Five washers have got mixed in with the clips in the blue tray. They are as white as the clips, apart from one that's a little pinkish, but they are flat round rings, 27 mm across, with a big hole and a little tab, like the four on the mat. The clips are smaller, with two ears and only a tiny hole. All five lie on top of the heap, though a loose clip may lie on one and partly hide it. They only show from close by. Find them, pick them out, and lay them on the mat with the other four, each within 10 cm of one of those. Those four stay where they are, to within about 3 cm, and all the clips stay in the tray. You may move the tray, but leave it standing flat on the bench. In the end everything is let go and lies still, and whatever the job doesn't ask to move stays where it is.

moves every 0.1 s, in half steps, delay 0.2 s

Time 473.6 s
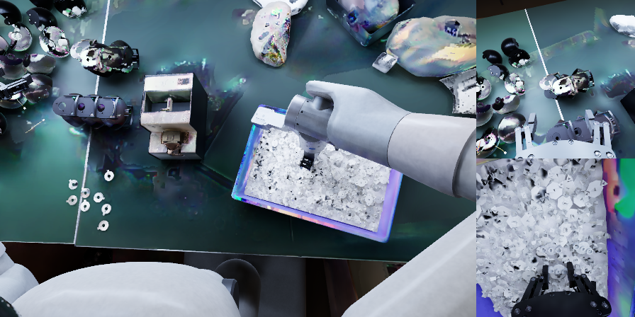C575 R517702293504600497545501589027e564588256 L353645336523557579596501471071e361649221

R506490495501498502490
R513480489
R531484473501480506490
R546496462504462512490
R538506468502478508490
R522510485
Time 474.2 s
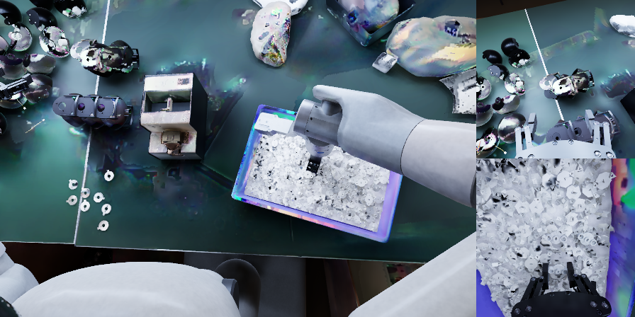C575 R520701290501600498535502594027e567585253 L353645336523557579596501471071e361649221

R504508496500500500514e512522483
R504504496499500498509e512524483
R501502493498502501506
R502502495
hold
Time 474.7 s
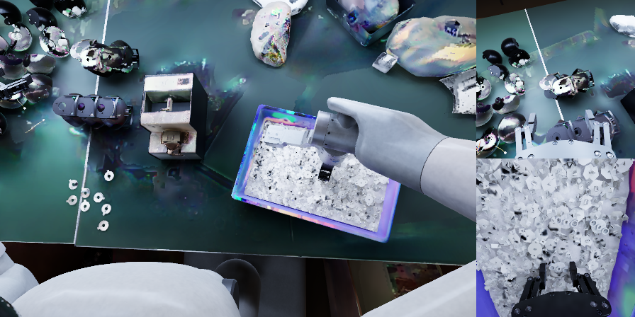C575 R524702287499600498529502596035e571585247 L353645336523557579596501471071e361649221

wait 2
R497492504
R496484504
R484480521500490496500
R471484537497480490500
R471494537500484491500
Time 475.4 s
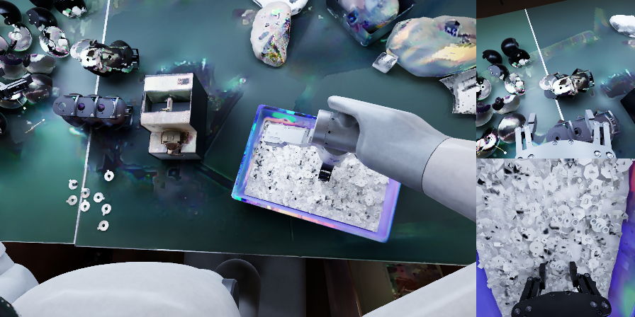C575 R523700287499600497528503596035e570585247 L353645336523557579596501471071e361649221

R480502528501494497500e481510525
R494504510e496512506
hold
hold
hold
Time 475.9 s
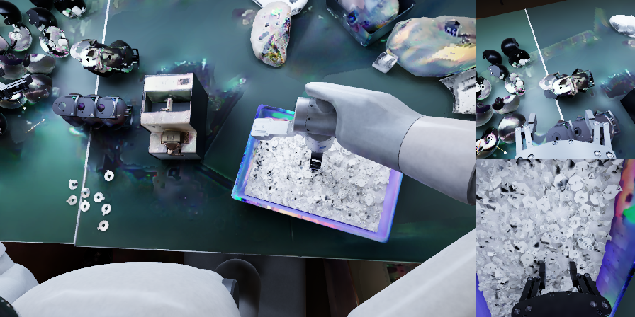C575 R519699293503600497521502598035e566585254 L353645336523557579596501471071e361649221

hold
R506496495502504499505
R510492488502506499505
R514494479502526504500
R518494482505544506500
R521500479503532505500
R517506476500516504500
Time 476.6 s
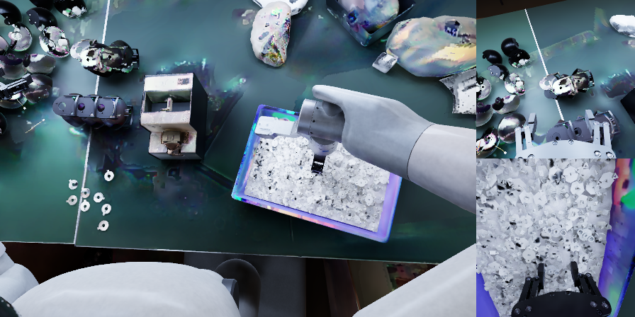C575 R521698291502600499533500594039e569586250 L353645336523557579596501471071e361649221

R508504485501506502500
R501500493
hold
hold
hold
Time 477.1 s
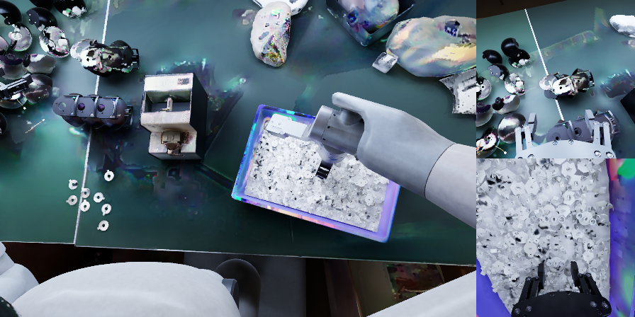C575 R524699288500600500544500590039e572588243 L353645336523557579596501471071e361649221

R496506500
R493512499
R493516499
R496516500
R498510501499500498478
R498504501499500498478e494494510
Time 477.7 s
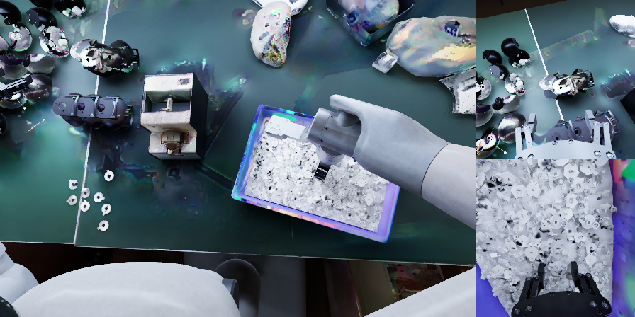C575 R523701288500600500544500590039e572589244 L353645336523557579596501471071e361649221

R498500501500500500485
R501500502500500500491
R501500502500500500491
R501500502500500500491
hold
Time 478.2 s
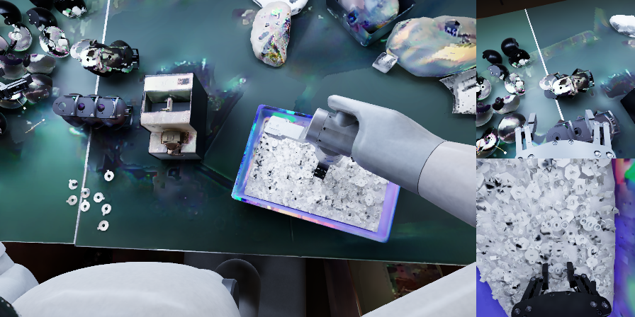C575 R523701288501600499544500590027e571589246 L353645336523557579596501471071e361649221

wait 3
R494492505
R487482509500498500490
R471490523498486496490
R457502535496476493490
R467512528499484494490
R482516513501494497490
R496512502500500500514e486492516
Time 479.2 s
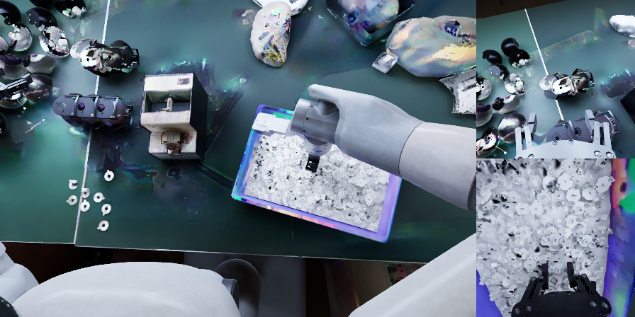C575 R518700292503600498537501593027e567588253 L353645336523557579596501471071e361649221

R497502499498500501508e489484514
R502496504499500498505
R500498504
hold
hold
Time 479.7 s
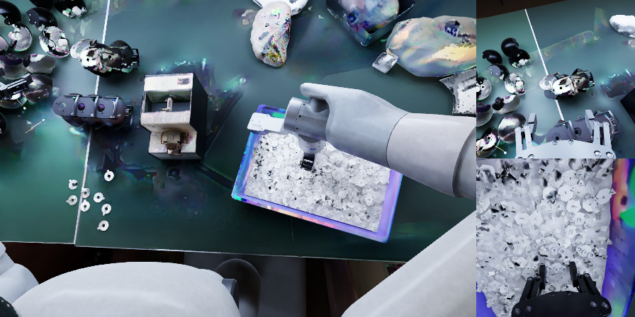C575 R516702293504600498534501594035e563587257 L353645336523557579596501471071e361649221

hold
R506490495
R512482492500498500500
R534482479503484505500
R551484468504470513500
R549492469502482508500
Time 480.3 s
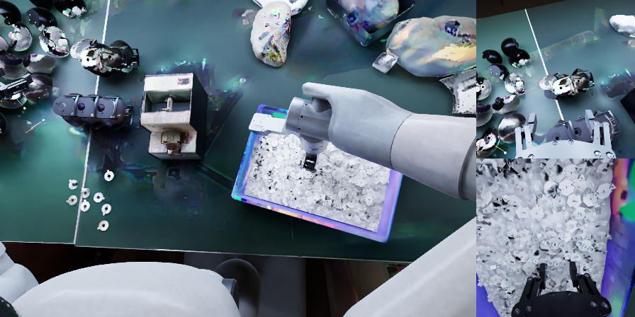C575 R518700292504600498531501595035e565586255 L353645336523557579596501471071e361649221

R534496483e531512449
R512500492e519520471
R503504487
R499502494
hold
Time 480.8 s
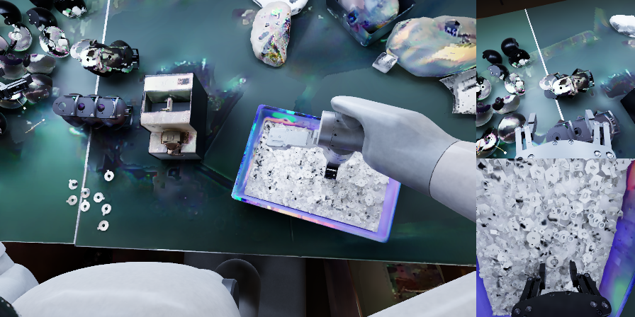C575 R526699288500600500521500598035e572584244 L353645336523557579596501471071e361649221

hold
R496506497
R495510498
R496508497
R498508501e504516494
R498512501e504520494
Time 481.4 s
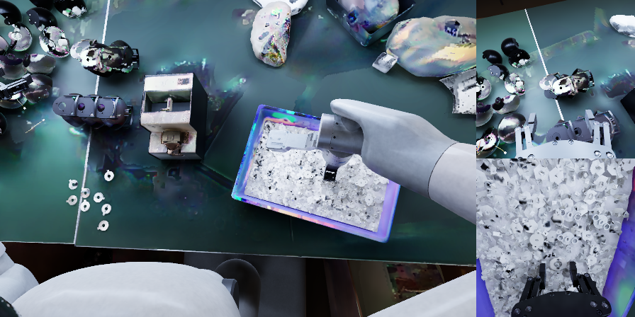C575 R526700287500600499521501598035e572585244 L353645336523557579596501471071e361649221

R500512496
R503508496
R504504503
R502504504
R501504502
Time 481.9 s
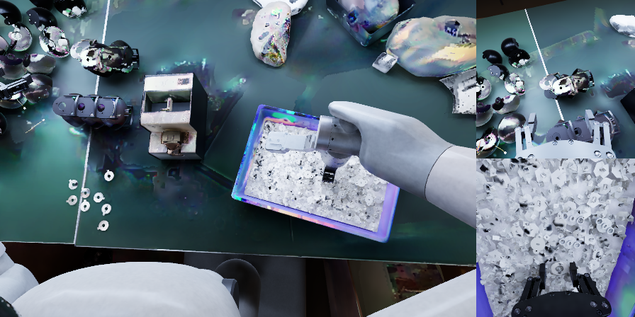C575 R525702286499600499521501598035e572587244 L353645336523557579596501471071e361649221

hold
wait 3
R499502503499498503500
R499504503
R501502502
hold
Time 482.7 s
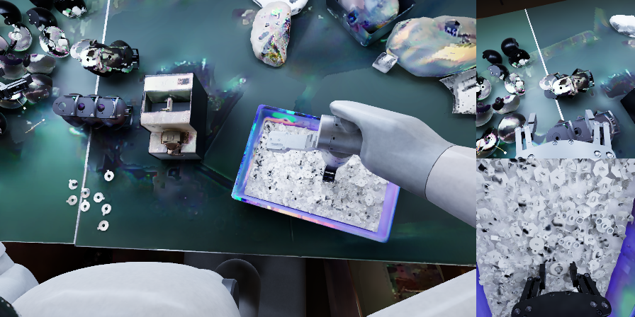C575 R525702287499600499521501598035e572587244 L353645336523557579596501471071e361649221

hold
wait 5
R502504499499500498484
R502506499499500498484
R502504499500500500488
R501504497500500500493
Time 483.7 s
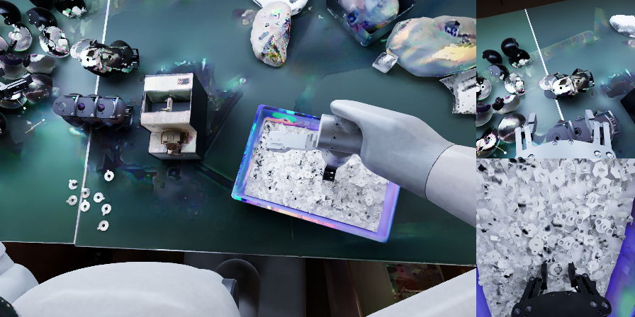C575 R525703287499600499521501598028e572587244 L353645336523557579596501471071e361649221

R499504498500500500493
R499504498500500500493
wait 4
R496492497
R492480497
R462456494500500504490
R437442493502500508490
R398440492504498513490
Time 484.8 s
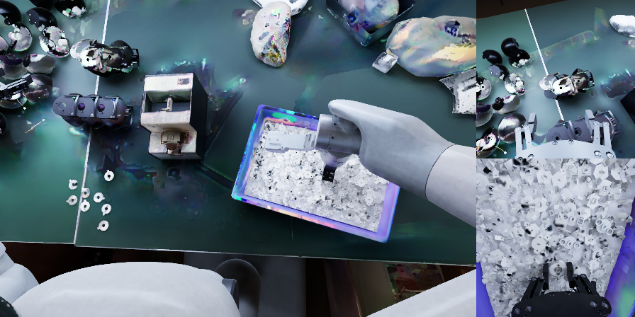C575 R524700286498600498521502598026e572587245 L353645336523557579596501471071e361649221

R374446489505500515490
R357458482504498518504
R353470479503496521500
R352482475504496522490e468560538
R351490473505496524490e461570539
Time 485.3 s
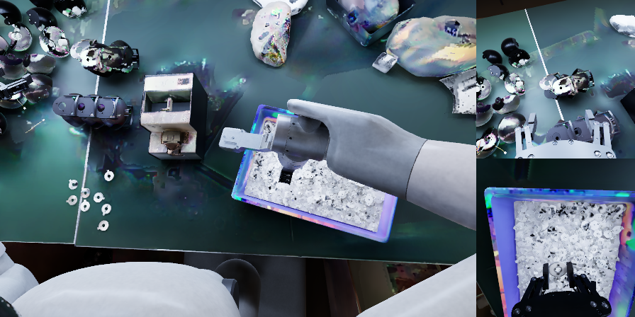C575 R496687284486599503522501598026e569589249 L353645336523557579596501471071e361649221

R350500467502496526490
R349506470502498526504
R349512474503498528500
R348516473503498528490
R350518476504498527490
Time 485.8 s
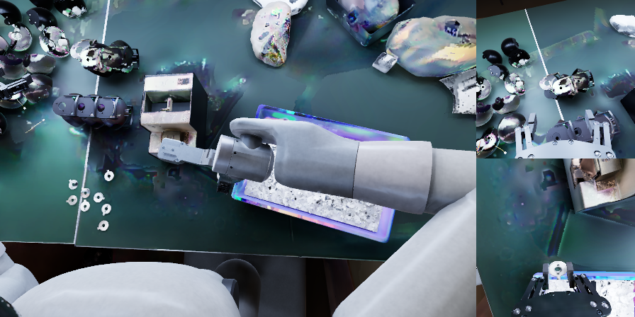C575 R460685280465593508521499598026e558605259 L353645336523557579596501471071e361649221

R348520477504498527504
R350522481503498525500
R349522483503498523490
R351522487503498523490
R352522489503498521490
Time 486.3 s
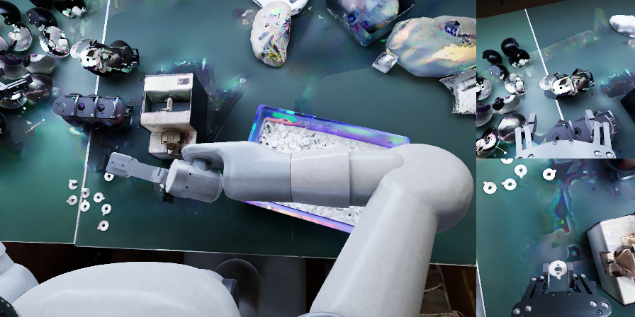C575 R423690278445582513521499598026e538622265 L353645336523557579596501471071e361649221

R361528490502498517504e393556486
R367532492501498515500e393552477
R400538492499500512490
R429538493499500507490
R462536494
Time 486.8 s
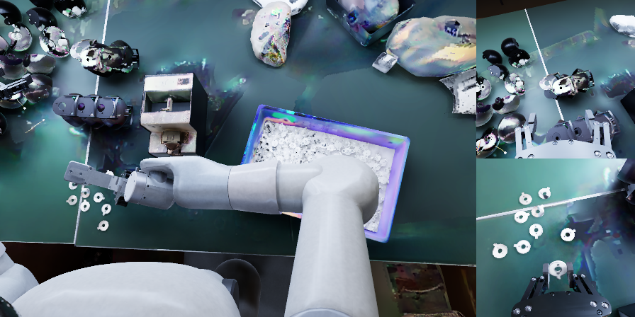C575 R392696278433573515521499598026e515634264 L353645336523557579596501471071e361649221

R478530495501500502504
R489522496
R496516496500500500490
R496504497500498500514
R496500497500498500510e499510489
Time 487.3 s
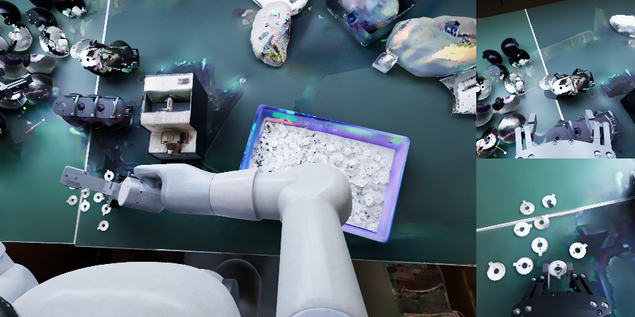C575 R382704277430570516521499598026e506637261 L353645336523557579596501471071e361649221

R497498499500500500506e499510489
hold
hold
hold
hold
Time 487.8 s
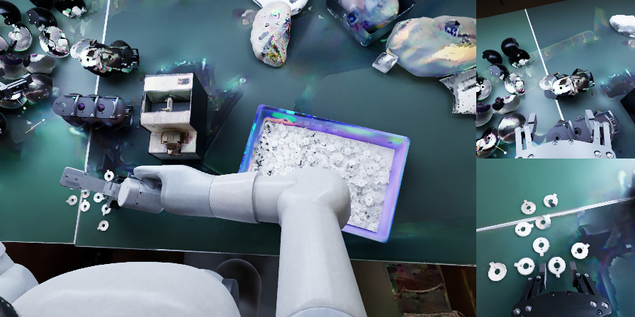C575 R382705277430570515521499598035e505639260 L353645336523557579596501471071e361649221

hold
R504488498
R508478498
R530456497499500498500
R549438496499500494500
R565436492499500494500
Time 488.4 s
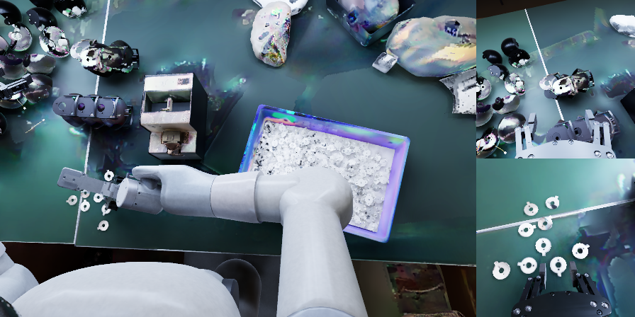C575 R382703276430570515520500598035e506639260 L353645336523557579596501471071e361649221

R575444490499500494500e569500490
R562466494e556502488
R540480496
R521492497
R509498500
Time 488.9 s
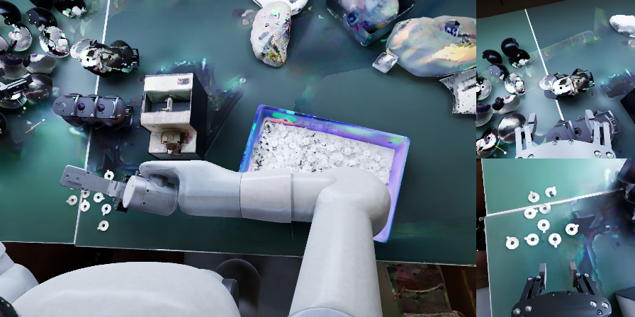C575 R397689273434574514520500598035e520637260 L353645336523557579596501471071e361649221

hold
hold
hold
hold
hold
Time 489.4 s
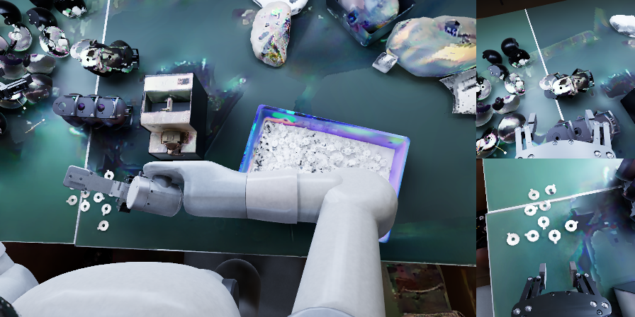C575 R399688273434574514520500598035e522637260 L353645336523557579596501471071e361649221

hold
hold
hold
hold
hold
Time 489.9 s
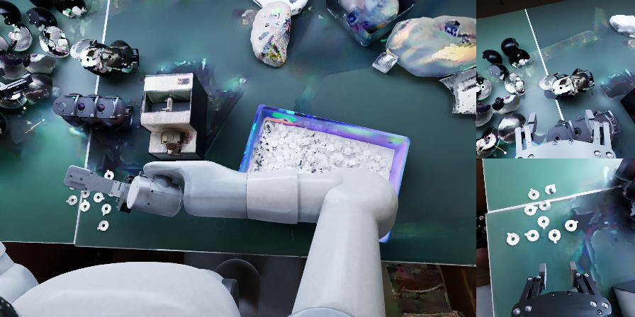C575 R399688273434574514520500598035e522637260 L353645336523557579596501471071e361649221

hold
hold
hold
hold
hold
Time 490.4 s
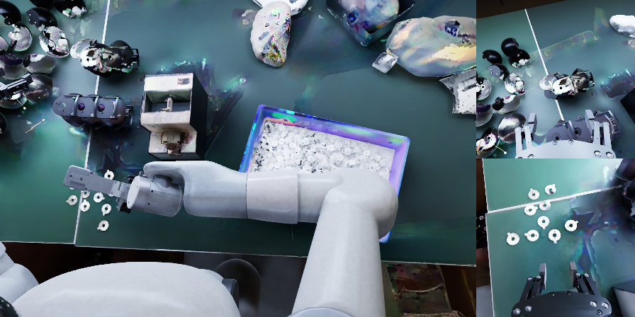C575 R399688273434574514520500598035e522637260 L353645336523557579596501471071e361649221

done
